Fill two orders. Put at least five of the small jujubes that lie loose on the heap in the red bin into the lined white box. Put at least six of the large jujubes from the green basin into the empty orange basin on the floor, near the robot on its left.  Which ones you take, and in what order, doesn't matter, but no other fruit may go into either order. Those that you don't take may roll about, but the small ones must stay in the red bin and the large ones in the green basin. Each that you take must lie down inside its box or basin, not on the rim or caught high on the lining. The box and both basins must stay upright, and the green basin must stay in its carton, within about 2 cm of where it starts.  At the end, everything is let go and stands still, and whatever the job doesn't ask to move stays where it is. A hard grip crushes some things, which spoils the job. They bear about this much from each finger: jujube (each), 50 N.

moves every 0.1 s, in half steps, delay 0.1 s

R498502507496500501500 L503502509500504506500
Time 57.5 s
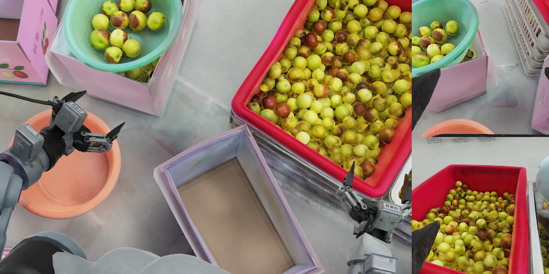C577 R584764300525526593597499474101e544741141 L450766330553557563577500436102e390722195

R496506512492502503500 L504504518498508511500
R491506529486504507500 L511506534497516520500e428492587
R487510539481504511500 L513508546497522527500e408480621
R486502548481504511500e535552572 L514508550498526529500
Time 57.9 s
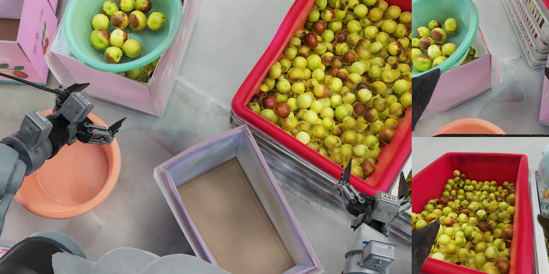C577 R583768303526537589596501472101e546745146 L451767334551564558571507430102e381721206

R486506550479504512500e542552585 L512510549498524529500
R483504553478502510500 L512510551496524529500
R485504552477504513500 L516510549496524529500e422374676
R488514547473502508500e728460620 L507516548497524533500
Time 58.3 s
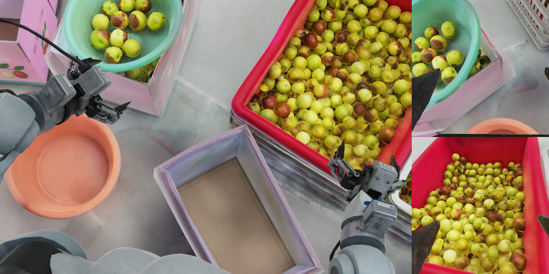C577 R580771312524553581594507468101e561752162 L454768345547574548555518418102e366711236

R485516550470500507500e672462637 L506518545495524534500
R490514553472502506500e616470640 L505514549497522531500e504384654
R490508555477502506500 L506514551497524531500
R492508552477502508500 L506514551497524531500
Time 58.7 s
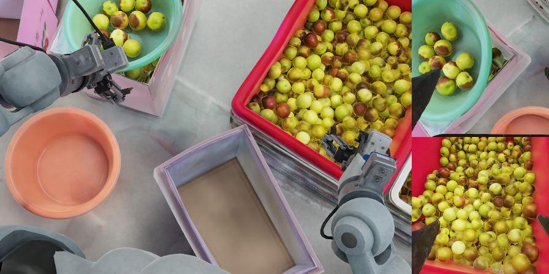C577 R576775320521570568593507464101e593746187 L457771354536585538535526410102e362686269

R492512552476504511500e538476620 L509512552497524531500
R496510553476506509500e529472617 L507512553497520531500
R495512551476506509500 L506510556497520533500
R495510549478504510500 L496506559498522535500e595386608
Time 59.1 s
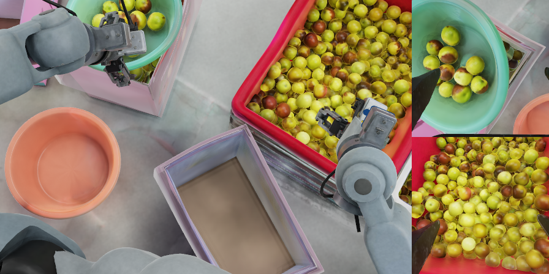C577 R573779329515583553591509460101e599742209 L460774363525592530513528405102e372672292

R496512542480504510500e512466585 L500506553498518529500e594404587
R502508533485504506500e521460567 L493506539499512522500
R503506525488504502500 L500506528499510515500
R501506519490502502500 L501508521499510513500e559456534
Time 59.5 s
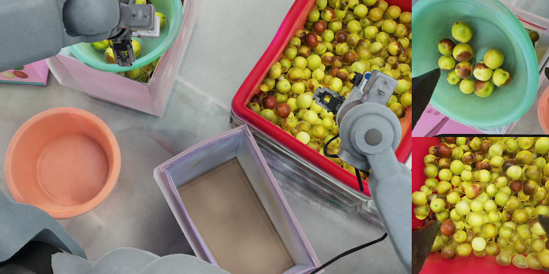C577 R571781336511590542590509457101e601737225 L461774372511596527496528404102e388656308

R499504515492502503500e520464531 L502506518500508511500e560452531
R502504510494502502500e529456526 L497502520500506511500
R508502510496502500500 L495502517499506509500
R501502508 L500502511500504506500
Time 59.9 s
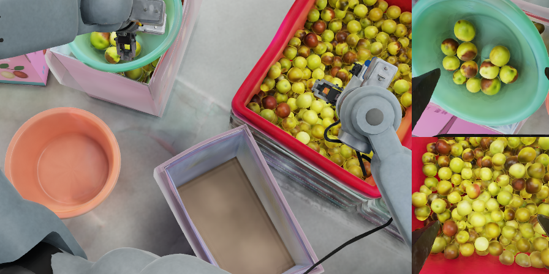C577 R570782338509593537589509455101e603731231 L462775375506597526489526404102e398649313

R499502509496500501500e520464518 L499504509500504506500e543470514
R498504507494500502500e525454523 L500504511498506507500e553462517
R507500508 L495498517501506508500
R504500505 L495500508
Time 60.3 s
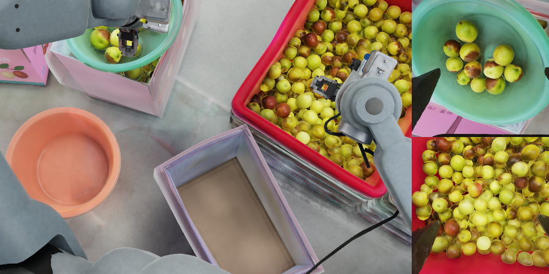C577 R570783340508594534589509455101e606726234 L462776377503597525484525405102e406644316

Re507488506
Re506488504
hold
hold
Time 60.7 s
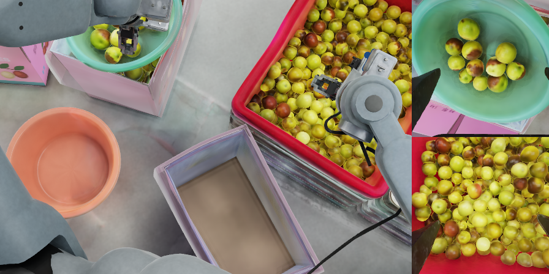C577 R570783340508594534589508455101e607724235 L462776378502597525483525405102e407643316

hold
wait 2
R500508504498500501460 L498508507497492499460
R498516507496498501460 L497516514497486497460
R495534515496492500460e506474521 L493528528496476495466
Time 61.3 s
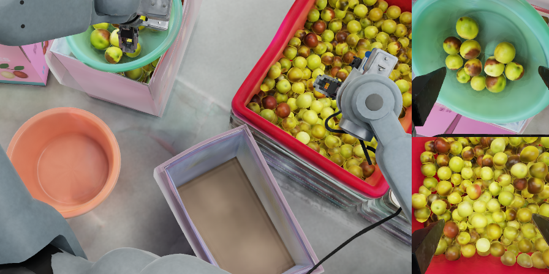C577 R570784341508594533589508455083e606724236 L461777378501597524486524404082e408644317

R493550522493486498472e505468530 L490536538493468494485e537516525
R500560523490486495484 L489542545493464494495e547518529
R499562526492486496493 L486540548493466494500
R497540516495492498500e497476527 L487526528497480497500
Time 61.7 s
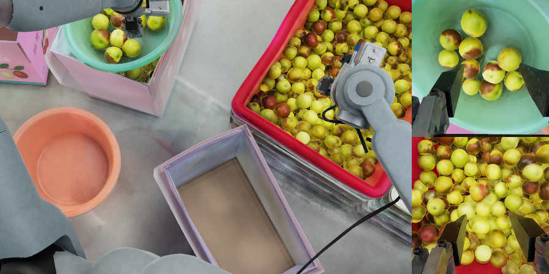C577 R568793345506595530593506463047e606720242 L460785384501598518510518402058e414648322

R500536511495494498500e502466529 L491522527497480497500e531510514
R502534518495490498500 L499524526496478495500e540508517
R502538516495490498500 L487526533497480499500
R503522509 L490516519499488498500
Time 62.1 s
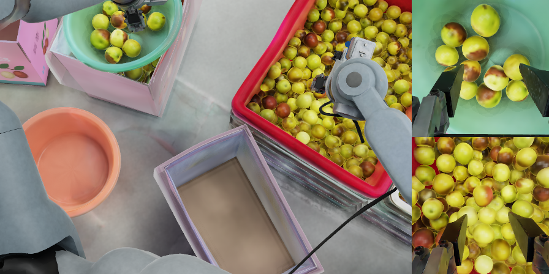C577 R567801348504596527595504469046e604716247 L459790389501599515525514404058e420652325

R502516506497498499500e503464525 L497512514499488498500
R498516507497496499500e504456528 L499514515499486496500e533502509
R505514509498494494500 L495516517497488497500e540500511
R502512506 L489512517498492501500
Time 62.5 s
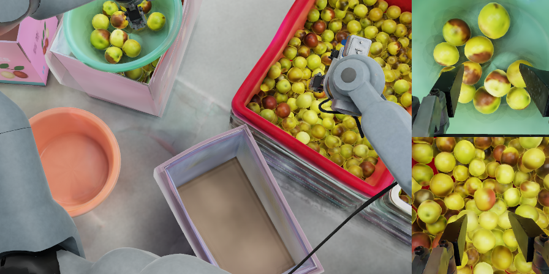C577 R567805350504597525596503471046e604712251 L459793391502599513534511407058e423654327

R499512503497498499500e499472520 L492510514500490500500
R499508503e501462521 L498508507500492500500
R507506506499496498500 L501506508499494498500e525500505
R504508505 L500508511499494498500e532498505
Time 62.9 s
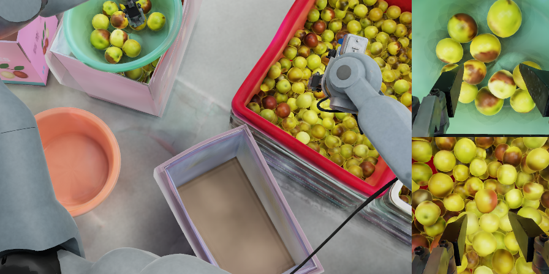C577 R567807351504597524596503473046e603708255 L457795393502599512540510409058e427656328

R501510502497498499500e496472518 L493508511500494500500
R498506501e498472518 L494506507
R505498502
R504500500
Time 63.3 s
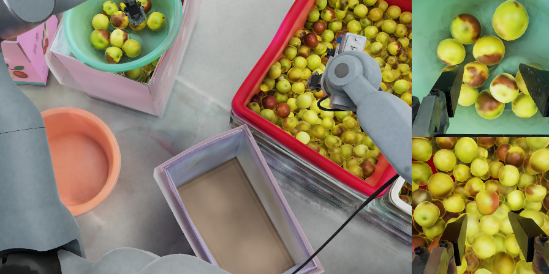C577 R567808351504597523597502474046e603704257 L457797395502599512543510410058e430656329

hold
hold
hold
hold
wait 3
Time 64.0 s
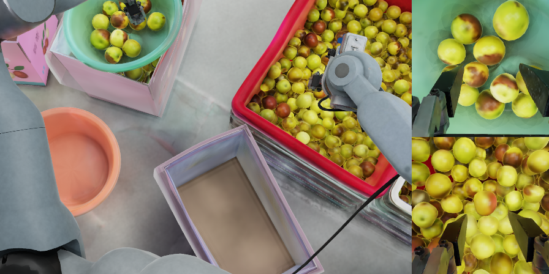C577 R567808351504597523597502474046e603704257 L457796395502599512543510410058e430656329

R500510504 L503512501
R500522506 L501526504
R503538508 L502546506
R503548508e480496522 L503558508e533544513
R504544505e481488524 L500552506e532538512
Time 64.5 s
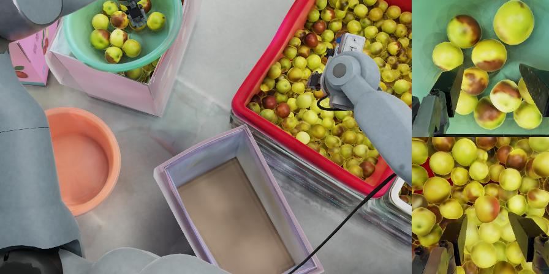C577 R567813353504597524597503474046e601705258 L458803395503599512543509410058e432661330

R509532507 L494538507
R509522507 L495526508
R503520503 L498522507
R502514499500500500494e495490508 L501512504500500500494
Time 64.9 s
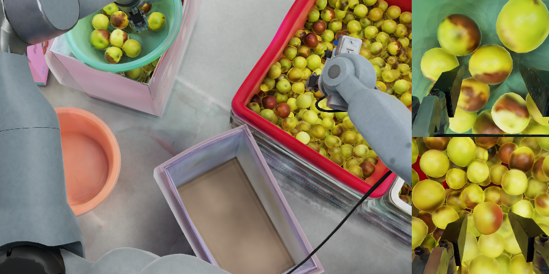C577 R568819354504597523597502474046e598705262 L457810396502599512543510410058e436666332

R500508500500500500494e496488508 L503504501500500500494
R503500501501498497488 L503500501500500500488
R501498502501500497488 L503500501500500500488
R497500499500500500488 L502500499500500500488
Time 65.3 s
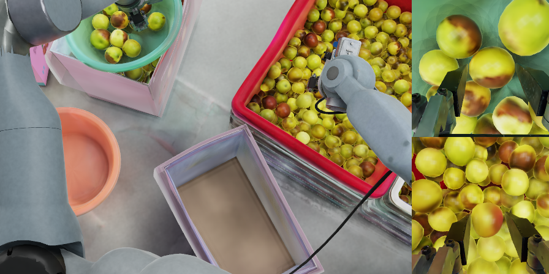C577 R568820354504597524597502474036e597704263 L457811397502599512543509410048e436668332

R500500500500500500488 L502500499500502500488
R500500500500498500488 L502500499500502500494
R500500500500500500494 L500500500500500500494
R500500500500500500494 L500500500500500500494
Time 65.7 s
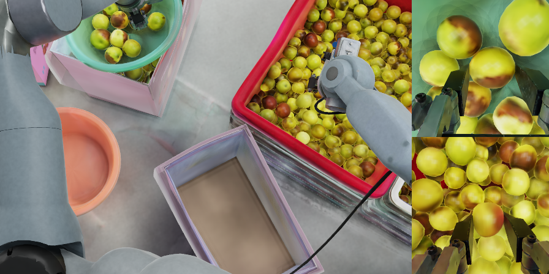C577 R568820354504597524597502474032e597704263 L457811397502599512543510410045e436667332

R500480496500500500494 L501480497500500500504
R498462490500500500504 L500460496
R495432487 L499430496
R492414484e534440488 L493414494
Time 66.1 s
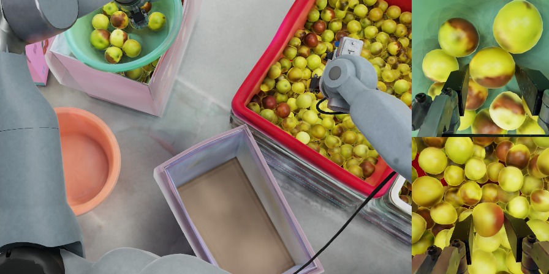C577 R568816352505597523596502474032e600701262 L458806396502599511543509410045e435663331

R492428490e523442494 L496430495
R498454494 L498454494e507456489
R499482492 L495482493e513476495
R501494497 L494492500
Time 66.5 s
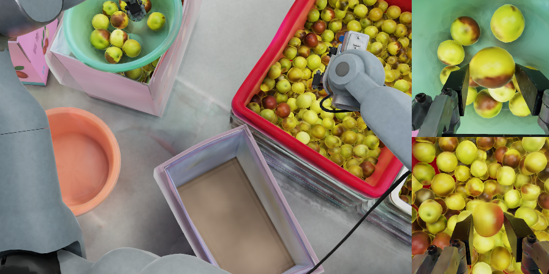C577 R567804351504597524597502474032e604693260 L458794394503599511543509410045e433653329

L496500500
hold
hold
hold
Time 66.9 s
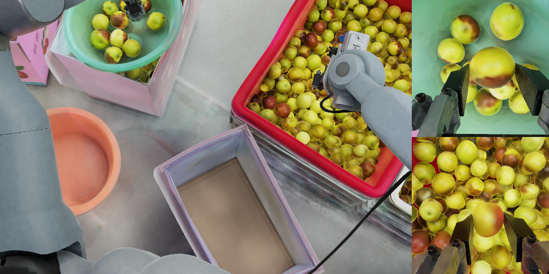C577 R567803350504597524597502474032e604692260 L457794394502599511543509410045e434652328

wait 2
R490488491 L490492485
R480474480 L484484468
R464462471500496500500 L477478449
R453456466e511462494 L476476436
R453456466501494502500e511462494 L476476434499502498500e471450472
